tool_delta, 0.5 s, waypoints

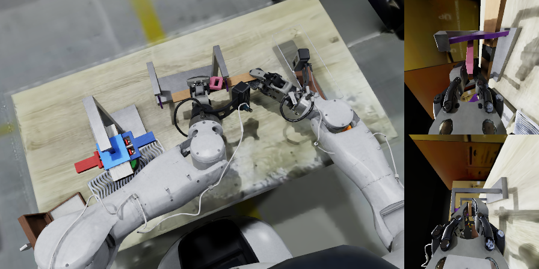R 141 770 388, -82 2 57, 4 100 2, 8. L -9 747 353, -9 39 92, 12 92 -38, 8. Camera 908, 0 96 26, 100 0 0

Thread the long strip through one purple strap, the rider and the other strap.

R493497505499500499492 L502500500500500500492
